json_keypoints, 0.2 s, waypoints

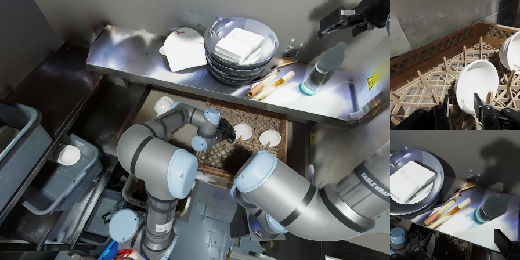R 373 -356 746, 51 -1 -86, 2 -100 3, 88. L 471 -202 109, 53 -66 -54, -82 -56 -13, 40. Camera -86 38 1063, 51 -3 -86, -5 -100 0
{"right": {"points": [310.9, -354.4, 848.5, 371.5, -302.1, 744.2, 373.6, -409.5, 746.9]}, "left": {"points": [407.0, -122.9, 173.8, 445.9, -218.3, 105.5, 495.4, -184.8, 113.4]}}

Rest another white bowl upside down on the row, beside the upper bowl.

{"right": {"points": [310.9, -354.3, 848.5, 371.5, -302.0, 744.2, 373.6, -409.5, 746.9]}, "left": {"points": [421.2, -138.6, 163.9, 468.5, -228.5, 96.8, 501.4, -206.1, 102.1]}}
